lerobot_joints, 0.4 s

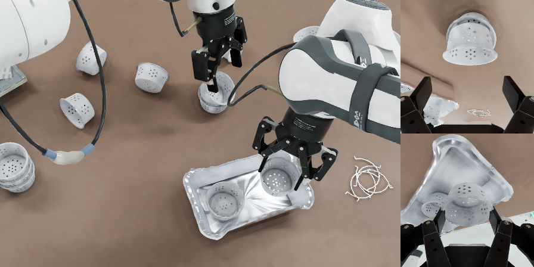R joints 6 -6 16 -134 20 110 39, 348 -185 93, -39 17 -91, -46 -89 3, 68. L joints -16 53 -43 -58 10 98 -102, 553 -84 99, -31 -26 -91, 83 -55 -13, 88. Camera 2 -2 867, 48 -4 -88, 4 -100 7
{"right_j1.pos": 5.8, "right_j2.pos": -5.6, "right_j3.pos": 15.8, "right_j4.pos": -134.3, "right_j5.pos": 20.5, "right_j6.pos": 110.2, "right_j7.pos": 39.4, "right_grip.pos": 78, "left_j1.pos": -15.7, "left_j2.pos": 52.5, "left_j3.pos": -42.7, "left_j4.pos": -58.0, "left_j5.pos": 9.9, "left_j6.pos": 98.4, "left_j7.pos": -101.6, "left_grip.pos": 100}

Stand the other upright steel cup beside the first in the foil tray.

{"right_j1.pos": 6.2, "right_j2.pos": -2.5, "right_j3.pos": 16.2, "right_j4.pos": -134.2, "right_j5.pos": 20.8, "right_j6.pos": 113.2, "right_j7.pos": 37.4, "right_grip.pos": 32, "left_j1.pos": -15.7, "left_j2.pos": 54.2, "left_j3.pos": -43.4, "left_j4.pos": -55.0, "left_j5.pos": 10.7, "left_j6.pos": 96.8, "left_j7.pos": -101.5, "left_grip.pos": 100}
